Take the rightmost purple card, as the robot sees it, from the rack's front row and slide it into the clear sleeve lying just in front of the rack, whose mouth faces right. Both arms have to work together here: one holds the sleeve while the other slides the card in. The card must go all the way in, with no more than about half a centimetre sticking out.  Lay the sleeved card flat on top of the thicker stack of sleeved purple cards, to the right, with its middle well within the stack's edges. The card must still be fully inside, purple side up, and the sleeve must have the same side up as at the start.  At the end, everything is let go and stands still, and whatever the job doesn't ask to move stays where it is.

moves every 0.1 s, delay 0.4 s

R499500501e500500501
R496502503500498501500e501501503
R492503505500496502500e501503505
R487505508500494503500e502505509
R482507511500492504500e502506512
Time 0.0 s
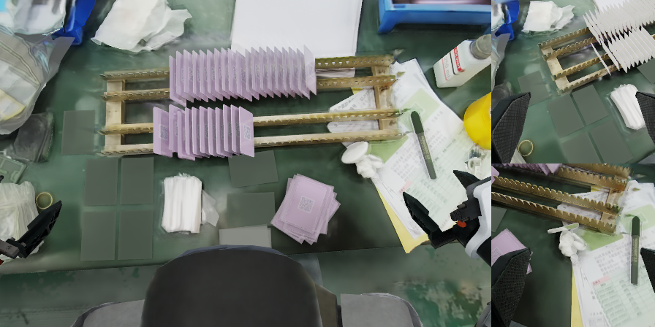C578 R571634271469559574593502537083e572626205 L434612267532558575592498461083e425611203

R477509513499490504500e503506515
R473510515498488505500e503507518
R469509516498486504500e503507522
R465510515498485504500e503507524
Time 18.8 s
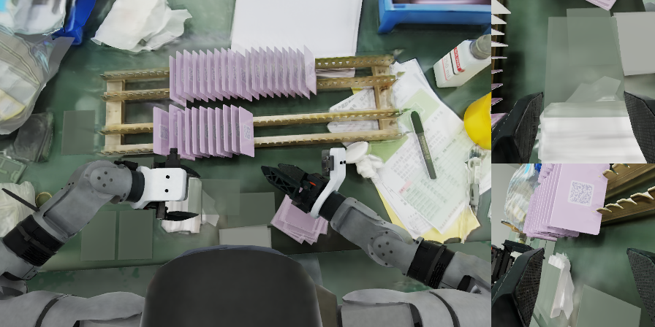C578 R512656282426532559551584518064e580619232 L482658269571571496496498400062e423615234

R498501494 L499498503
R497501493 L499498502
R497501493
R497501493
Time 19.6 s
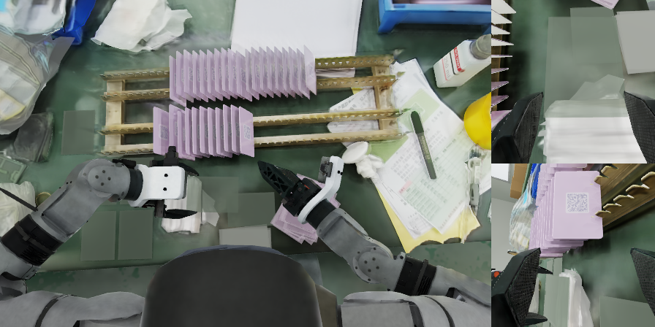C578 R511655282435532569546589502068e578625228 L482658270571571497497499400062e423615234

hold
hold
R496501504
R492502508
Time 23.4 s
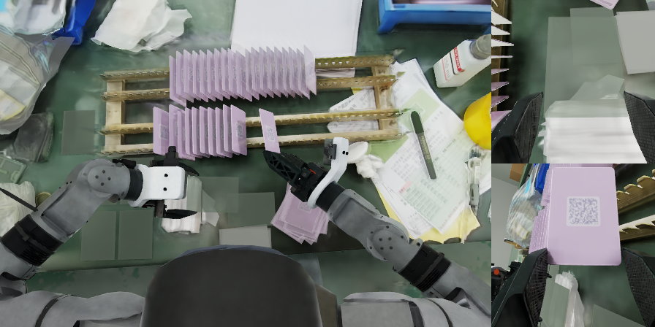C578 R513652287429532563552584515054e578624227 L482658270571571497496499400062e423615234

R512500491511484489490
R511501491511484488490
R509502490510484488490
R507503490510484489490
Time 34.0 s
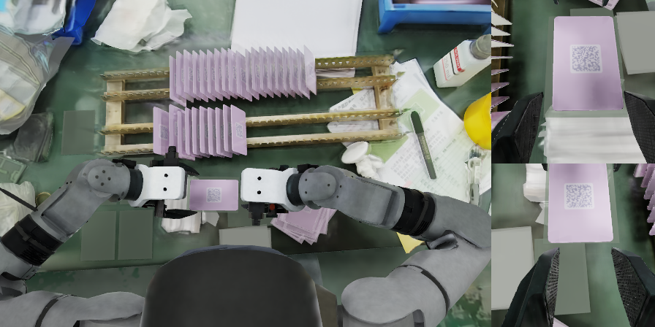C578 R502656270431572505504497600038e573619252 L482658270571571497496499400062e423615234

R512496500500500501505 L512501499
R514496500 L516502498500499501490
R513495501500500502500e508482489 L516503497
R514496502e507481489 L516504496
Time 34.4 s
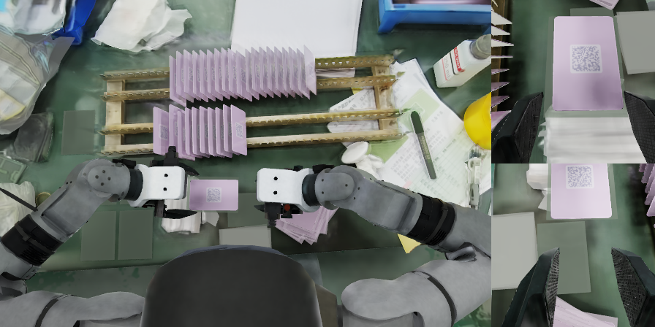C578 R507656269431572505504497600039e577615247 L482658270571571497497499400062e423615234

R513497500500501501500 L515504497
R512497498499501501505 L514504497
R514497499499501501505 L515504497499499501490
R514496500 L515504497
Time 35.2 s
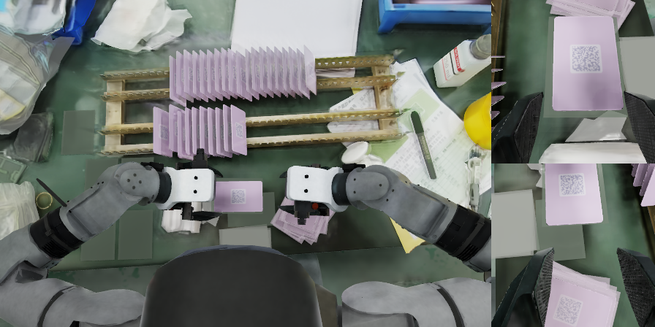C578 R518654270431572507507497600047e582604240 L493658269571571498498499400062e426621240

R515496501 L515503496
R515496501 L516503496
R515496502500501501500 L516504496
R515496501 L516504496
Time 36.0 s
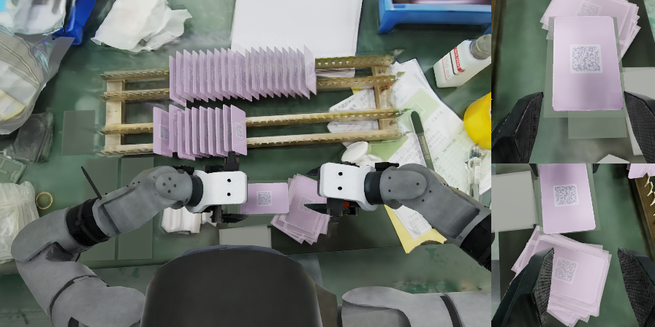C578 R528652271430571508509498600047e582594235 L505659268570572499500499400062e434627248

R518498500 L515504498
R517498500 L515505498499499502490
R515498500498502500500 L513504498
R515499500 L511504498
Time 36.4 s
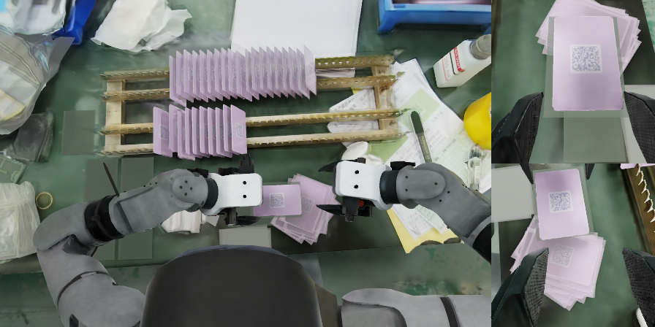C578 R534650271430571510511497599055e581590234 L510660267570572499501498400062e439631251

R515499499 L508505499
R516500499 L509505499
R515500499499502500505 L508504499
R514500500 L508504500
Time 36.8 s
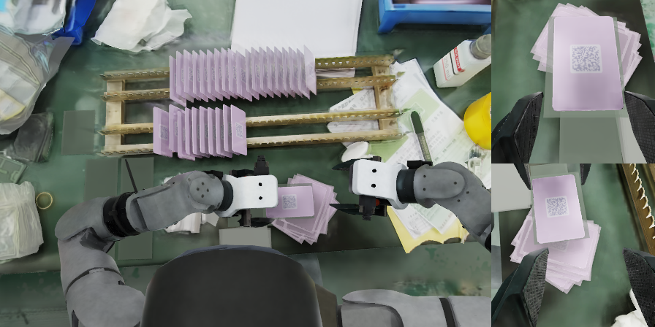C578 R539649272430570510512497599056e580587234 L515660267569572499502498400062e444633253

R513500499 L507503500
R512500500498502499500 L506503501
R511500499498502499500 L506503501
R510501499498502499500 L506502500
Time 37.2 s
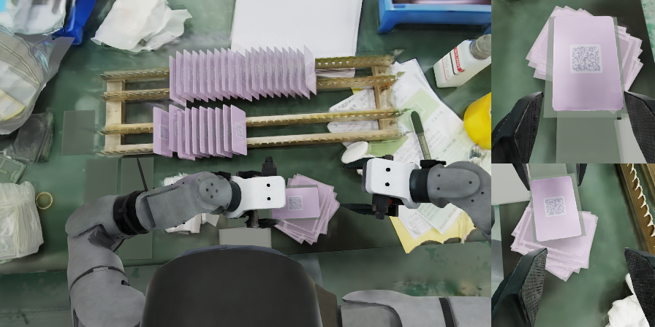C578 R543649272429570511513497599059e580586234 L518661266569572499502496400062e447634254

R509501499 L505502500
R507501499 L505502501
R505502499 L505504501
R504502498 L506504501
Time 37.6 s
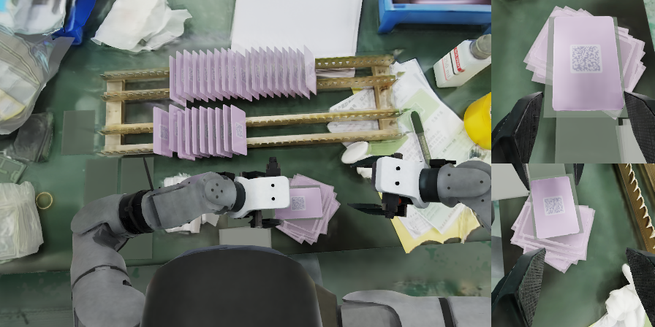C578 R546648272430570511514498599060e580585234 L520663266568573499502496400062e449635255

R504502498 L506504501
R503502498 L506503501
R503502499 L506503501
R503501499 L506503501
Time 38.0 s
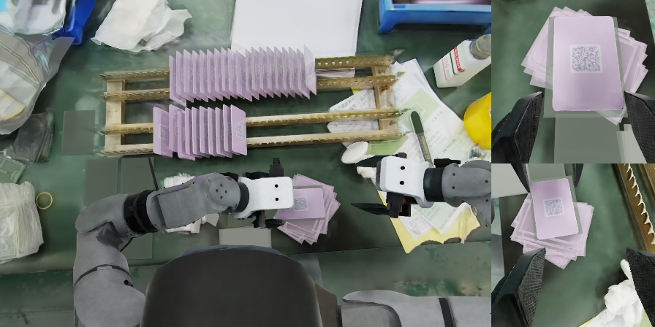C578 R547648272430570511514498599060e580585234 L521664266568573499502496400062e450636255

R502501499 L506503501
L506503501
L506503500
L504501500
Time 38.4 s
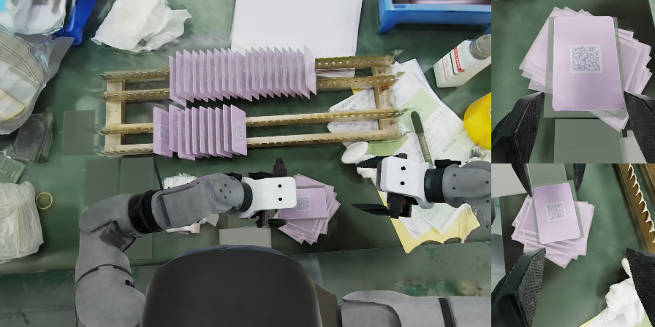C578 R547648272430570511514498599060e580585234 L522665267568573499503496400062e451636255

L503501500
hold
hold
hold
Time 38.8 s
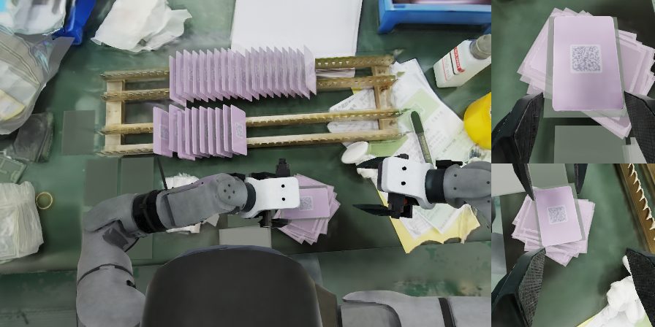C578 R548648272430571511515499599060e580585234 L523666267568573499503496400062e452636255

hold
hold
hold
hold
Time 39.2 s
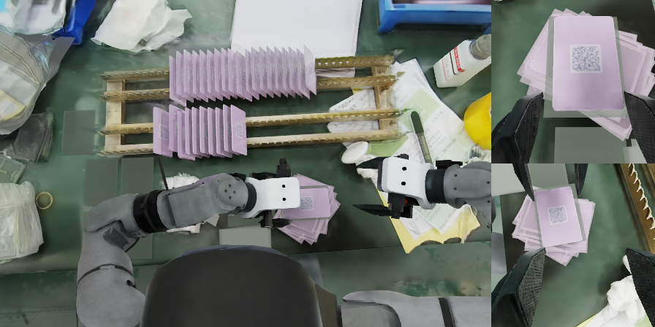C578 R548648272430571511515499599060e580585234 L524666267568573499502496400062e452636255

hold
L500501500
L500503500
L500503500
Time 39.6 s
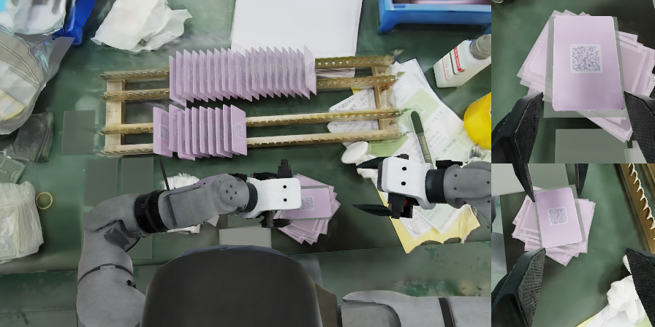C578 R548648272430571511515499599060e580585234 L524666267568573499502497400062e452637255

L499502500
L499501500500499500515
L499501500500499500515
L494488500500499500511
L490475499
L487458499
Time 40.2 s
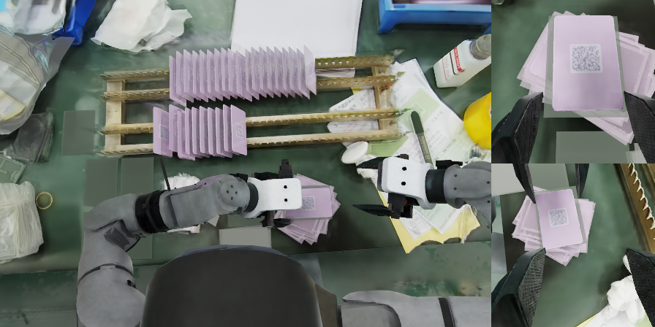C578 R548648272430571511515499599060e580585234 L524666267569573500502498400064e452636255

L485451499
L488466500
L493484498
L497497499
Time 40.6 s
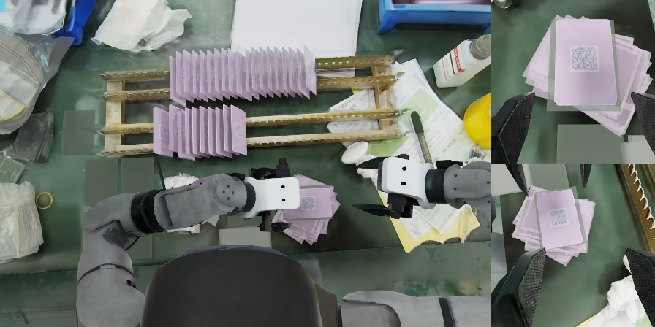C578 R548648272430571511515499599060e580585234 L523662267568573500502498400075e452636256

L499498500
hold
hold
hold
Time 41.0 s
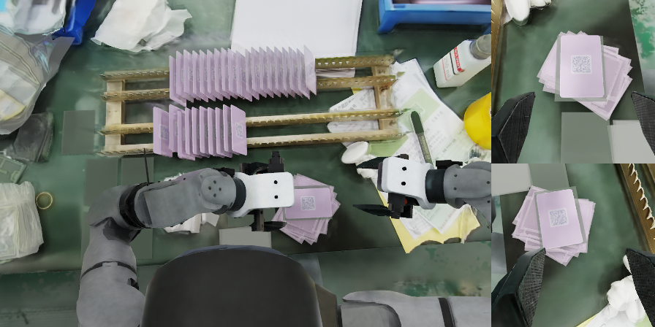C578 R548648272430571511515499599060e580585234 L520652267569573501503499400075e454634259

hold
hold
hold
hold
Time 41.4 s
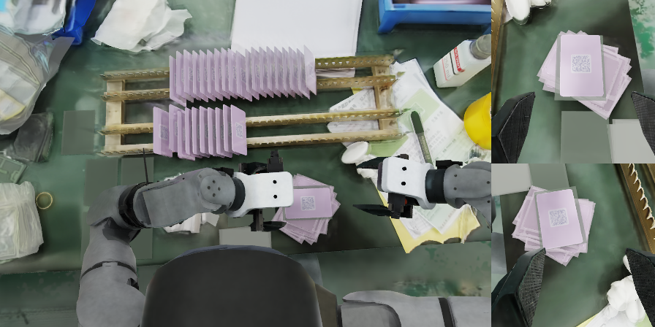C578 R548648272430571511515499599060e580585234 L519651267569573501503498400075e454634259

hold
hold
hold
hold
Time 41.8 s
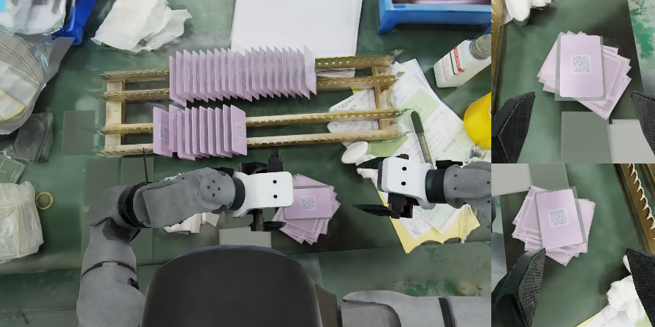C578 R548648272430571511515499599060e580585234 L519651267569573500503498400075e454634259

hold
hold
hold
hold
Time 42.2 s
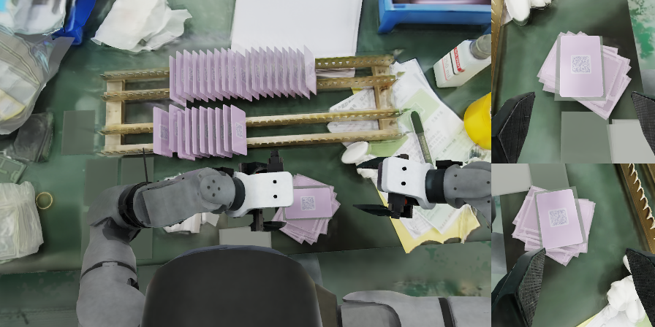C578 R548648272430571511515499599060e580585234 L519651267569573500503498400075e454634259

hold
hold
hold
hold
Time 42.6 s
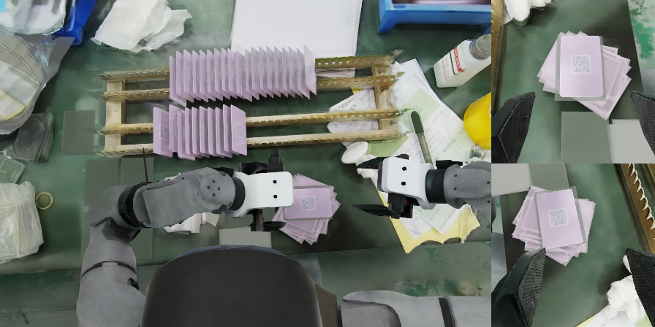C578 R548648272430571511515499599060e580585234 L519651267569573500503498400075e454634259

done
